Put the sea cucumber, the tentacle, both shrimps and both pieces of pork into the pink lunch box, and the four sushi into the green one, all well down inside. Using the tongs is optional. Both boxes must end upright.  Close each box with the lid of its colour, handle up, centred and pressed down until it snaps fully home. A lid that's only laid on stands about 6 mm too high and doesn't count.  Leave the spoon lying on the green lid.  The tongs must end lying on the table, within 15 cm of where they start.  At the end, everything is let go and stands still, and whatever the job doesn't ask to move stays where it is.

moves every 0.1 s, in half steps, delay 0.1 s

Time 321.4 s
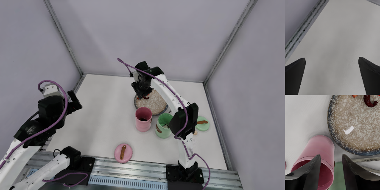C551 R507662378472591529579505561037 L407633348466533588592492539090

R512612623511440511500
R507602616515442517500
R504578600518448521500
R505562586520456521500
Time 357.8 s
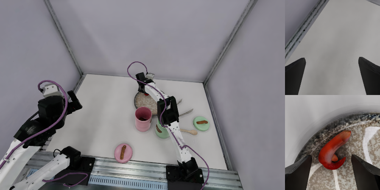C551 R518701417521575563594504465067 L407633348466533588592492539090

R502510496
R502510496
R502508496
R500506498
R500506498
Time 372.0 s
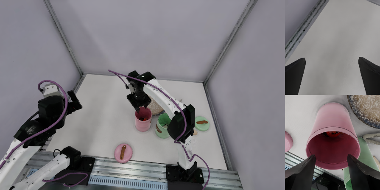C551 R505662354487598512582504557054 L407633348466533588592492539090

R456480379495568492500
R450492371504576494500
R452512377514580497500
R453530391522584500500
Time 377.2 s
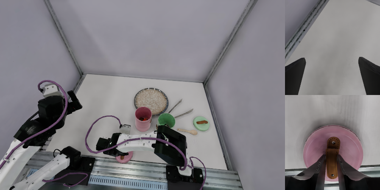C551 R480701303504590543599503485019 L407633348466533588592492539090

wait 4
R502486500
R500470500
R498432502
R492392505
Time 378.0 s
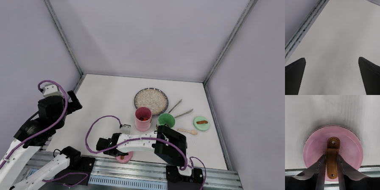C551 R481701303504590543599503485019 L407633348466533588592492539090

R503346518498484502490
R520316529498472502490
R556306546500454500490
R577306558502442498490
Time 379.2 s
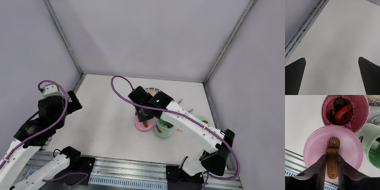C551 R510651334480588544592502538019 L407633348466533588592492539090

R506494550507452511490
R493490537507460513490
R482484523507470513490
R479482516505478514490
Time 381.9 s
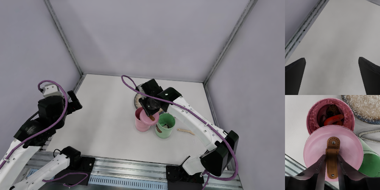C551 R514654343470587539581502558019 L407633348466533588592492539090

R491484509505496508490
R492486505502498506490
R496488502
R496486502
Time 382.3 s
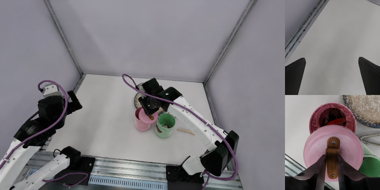C551 R513653344467586539580504560019 L407633348466533588592492539090

R498486504
R498486504
R493490513
R485494519
R476500532
R469504543
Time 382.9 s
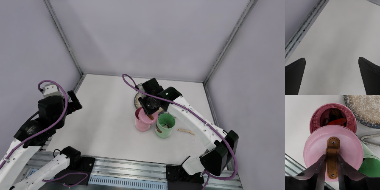C551 R513654345467587538580504560019 L407633348466533588592492539090

R467508545504500504490
R469510543506500506490
R478506532506500506490
R486502523506500506490
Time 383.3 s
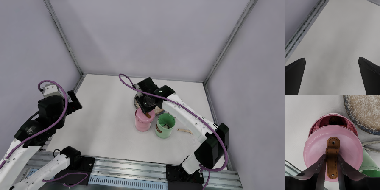C551 R509658349468587538580504560019 L407633348466533588592492539090

R491500515
R495502508
R498504504
R500506502
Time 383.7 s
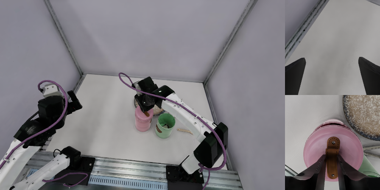C551 R508657351466585540580504560019 L407633348466533588592492539090

R500506502
R500506502
R500504502
R500504500
R500504500
R500504502
R500504502
R500504500
R500504500
R500504502
R500506500
R500504500
R500504500
R500504502
R500504502
R500504500
R500504500
R500504502
R500504500
R500504500
R500504502
R500510500
R500516502
R500516500
R500516502
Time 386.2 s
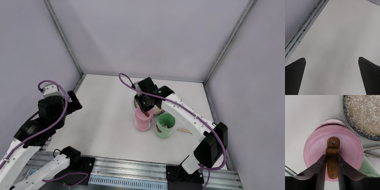C551 R508659351466585540580504560019 L407633348466533588592492539090

R498516502
R498514502
R498516502
R496514504
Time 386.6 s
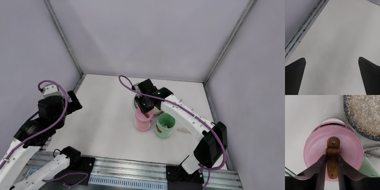C551 R508661351466586539580504560019 L407633348466533588592492539090

R496510504
R494510506
R495512508498500498490
R496512506
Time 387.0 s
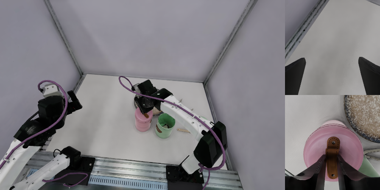C551 R507662352466585540580504560019 L407633348466533588592492539090

R495516510
R495514510
R498516506496502496490
R502514500494502494490
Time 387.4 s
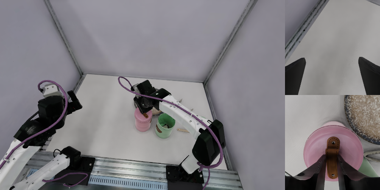C551 R506664353466586539580504560019 L407633348466533588592492539090

R504520498491502493490
R508524493489500493490
R500500500500500500490
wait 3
R504510498498500498514
R506518496496500496511
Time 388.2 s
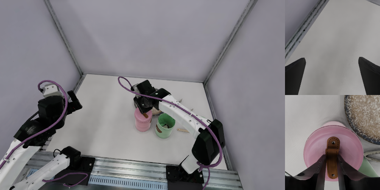C551 R506664353466586539580504560019 L407633348466533588592492539090

R509532489491500493510
R515544483487500491500
R518548479485500487500
R524556472481500485500
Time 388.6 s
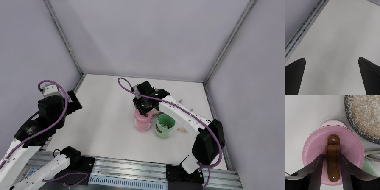C551 R506666353467586538580504560030 L407633348466533588592492539090

R529564464477500482500
R535572457472500478500
R538574453470500476500
R544582444464500473500
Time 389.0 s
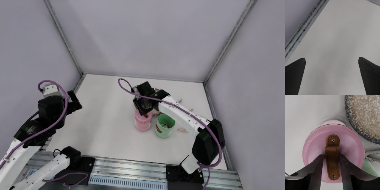C551 R507667352467586538580504560029 L407633348466533588592492539090

R549590438459500469500
R555598430455500465500
R558604425453502464500
R566612417449502460500
R571618410444502456500
R577624402440500454500
R575616402442500456500
R575612404444500456500
R575612404444502456500
R575612404444502456500
R575612404442500456500
R573612404442500456500
R575612404442500456500
R575612404444500456500
R548558440464500473512
R518504477485500489512
R513492485491500493509
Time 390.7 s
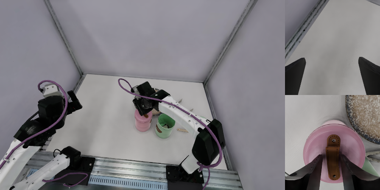C551 R506667352466586537579505561036 L407633348466533588592492539090

R508488499498502494500
R508476501498502494500
R506464504
R511430507500506496500
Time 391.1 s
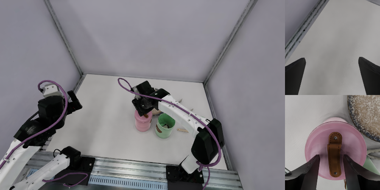C551 R506666351467587535579506561040 L407633348466533588592492539090

R521408506498510494500
R575420510496540494500
R627444510491568493500
R675494504485594491500
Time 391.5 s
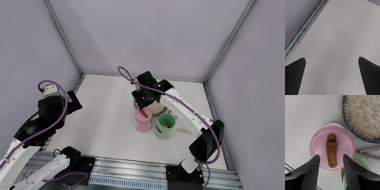C551 R508652355467585540583506556040 L407633348466533588592492539090

R687510500487604493500
R682526492492608495500
R672534493494608496500
R666542495496608498500
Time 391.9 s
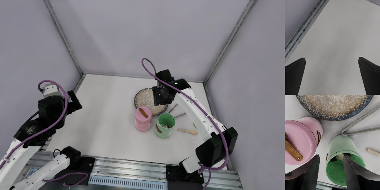C551 R536654355490588546599505511040 L407633348466533588592492539090

R662544497498610498500
R664552497502610498500
R664554497506608496500
R666562493508608493500
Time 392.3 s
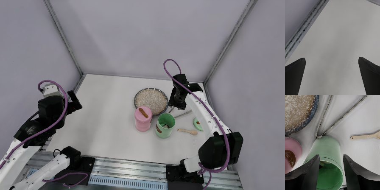C551 R560663353514590541591504460040 L407633348466533588592492539090

R668564491509608489500
R670568489511604485500
R670574489511602483500
R664578487508594479500
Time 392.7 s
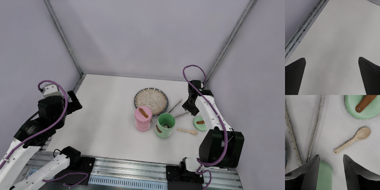C551 R584673349535589530560503420040 L407633348466533588592492539090

R654574488508586477500
R630558490510572475500
R612546489508560475500
R582528492506544479500
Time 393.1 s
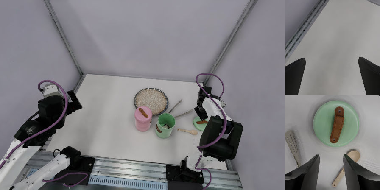C551 R604685347550586515524503403040 L407633348466533588592492539090

R562518491503532482500
R537510489501520486500
R523504488499514490500
R515504485495512492500
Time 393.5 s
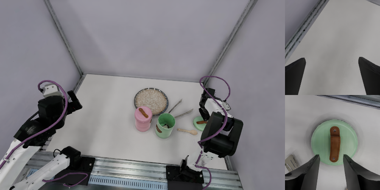C551 R611688348556582512512506401040 L407633348466533588592492539090

R513502483495510492500
R513504483493510492500
R511504483493510492500
R511504481494510494500
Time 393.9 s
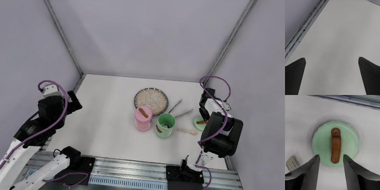C551 R611688348556582512511507401040 L407633348466533588592492539090

R511504481494508494500
R511504481492508495500
R511504481492508495500
R509504481492508495500
R509504481492508495500
R509504481492508495500
R509504481492508495500
R509504481492508495500
R509504481492506495500
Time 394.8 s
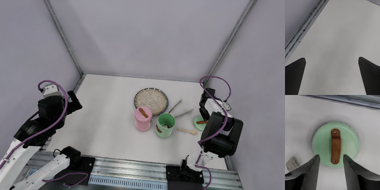C551 R612688348557581511510507401040 L407633348466533588592492539090

R505504486494506496500
R503502490
R501502492
R499502492
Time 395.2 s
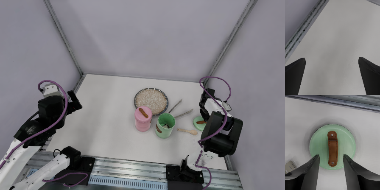C551 R613689347559580509508505400040 L407633348466533588592492539090

R499502492
R499502492
R499502492
R499502492
R500502494
R500500494
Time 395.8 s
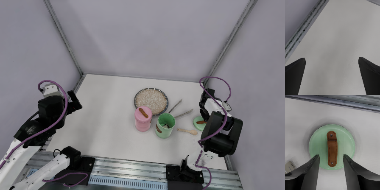C551 R613689347559580508508504400040 L407633348466533588592492539090

R500500496
hold
hold
hold
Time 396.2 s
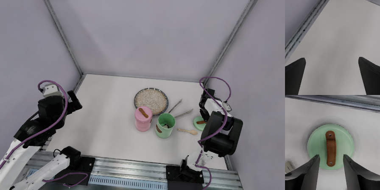C551 R613689346559580507507503400040 L407633348466533588592492539090

R504510500
R506520502
R510536503500504500500
R513548507
R511554511
R509552511506502498500
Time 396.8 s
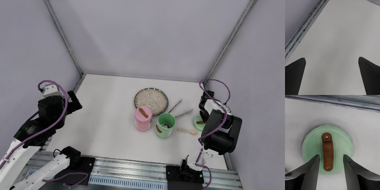C551 R613694345558581504506501400040 L407633348466533588592492539090

R507540515508502497500
R507528517510500497500
R507514517508500497500
R505506514508500497500
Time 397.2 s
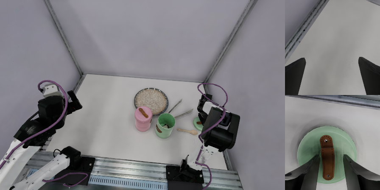C551 R614701345558581503505500400040 L407633348466533588592492539090

R503502514506500498500
R503502512
R503502510
R503502510
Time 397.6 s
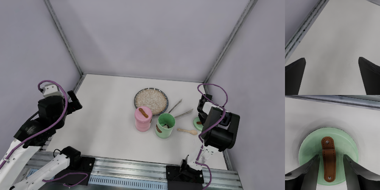C551 R614701345558581504505502400040 L407633348466533588592492539090

R501502510
R501500510
R501500508
R500500506
R500500506
R500500506
R500500506
R500500506
R500500504
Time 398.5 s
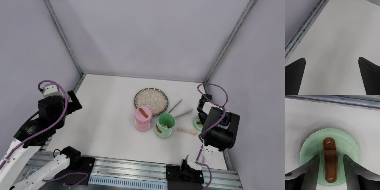C551 R614701346559581505504503400040 L407633348466533588592492539090

hold
hold
hold
R498500500500498500460
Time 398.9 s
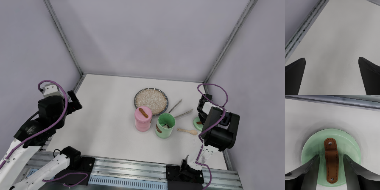C551 R615701346559581505504503400040 L407633348466533588592492539090

R498500500500498500460
R498500500500498500473
R498502500500498500480
R498502500500498500480
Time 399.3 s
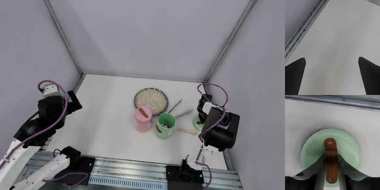C551 R615701346559580505504503400020 L407633348466533588592492539090

R498500500500500500480
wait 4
R500486500
R500470502
R500430502500498502490
R498392506
R472348502502476504490
R441324493503456508490
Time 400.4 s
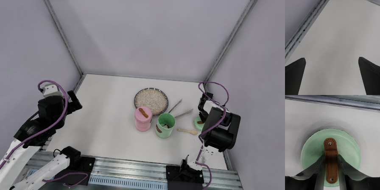C551 R615695346559581504504502400020 L407633348466533588592492539090

R399334468499428512490
R369354460493408515490
R354382455491394513490
R352404451489388511490
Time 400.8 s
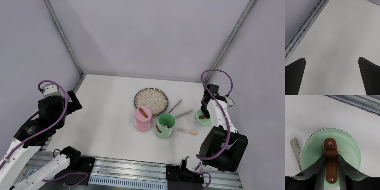C551 R605670343555580523531506405020 L407633348466533588592492539090

R354420449492384507490
R354430449494384502490
R354444451500384500490
R354452453504384498490
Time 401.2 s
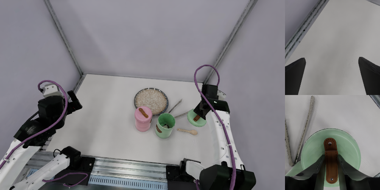C551 R587655337537580548573507432020 L407633348466533588592492539090

R356470453508384495490
R356478455510386495490
R362490459512392495490
R369496462512396497490
